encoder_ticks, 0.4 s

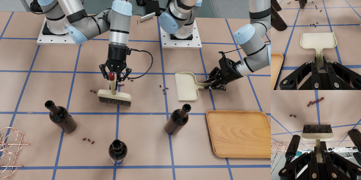R joints 126 -70 121 -178 -122 215, 497 -15 164, 70 -12 -71, 17 99 0, 20. L joints -43 -105 -127 -64 68 143, 397 458 24, 0 -55 -83, -100 1 0, 27. Camera 872 47 801, -49 4 -87, 1 100 4
3486,1252,3421,27,664,4489,20,1562,848,605,1322,2817,3676,27

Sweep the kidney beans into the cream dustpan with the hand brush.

3470,1281,3361,96,627,4554,0,1562,847,605,1323,2817,3676,0
